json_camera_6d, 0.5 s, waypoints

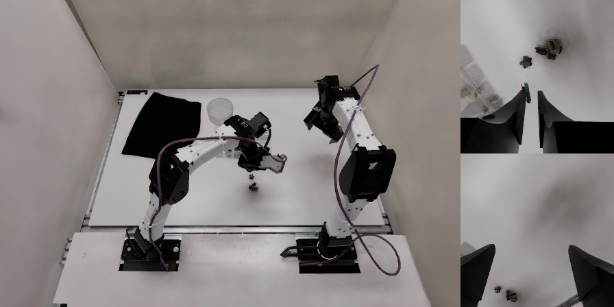R 344 -78 969, 30 23 93, 71 59 -38, 86. L 83 50 956, 40 56 72, -40 82 -41, 15. Camera 954, -1 -52 -85
{"right": {"position": [0.344, -0.078, 0.969], "rotation": [0.633, -0.774, -0.013, 0.715, 0.590, -0.375], "gripper": 0.086}, "left": {"position": [0.083, 0.050, 0.956], "rotation": [0.824, 0.127, -0.553, -0.404, 0.816, -0.414], "gripper": 0.015}}

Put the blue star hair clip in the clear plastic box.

{"right": {"position": [0.344, -0.078, 0.968], "rotation": [0.632, -0.775, -0.013, 0.715, 0.590, -0.375], "gripper": 0.086}, "left": {"position": [0.068, -0.052, 1.008], "rotation": [0.908, -0.112, -0.404, -0.030, 0.944, -0.330], "gripper": 0.008}}
